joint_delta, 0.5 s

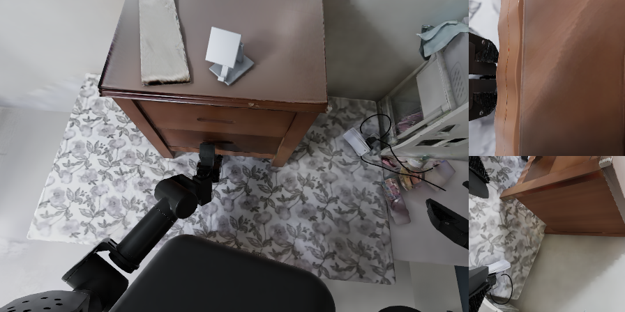R joints 49 -30 -87 -147 -49 63 55, 265 -432 433, 73 33 -60, 42 -91 2, 82. L joints -8 19 -38 -92 46 32 40, 454 90 15, 66 -3 -75, -5 -100 0, 5. Camera 163 -2 931, 31 1 -95, 3 -100 0

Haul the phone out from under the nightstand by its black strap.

L503503523467565582543499
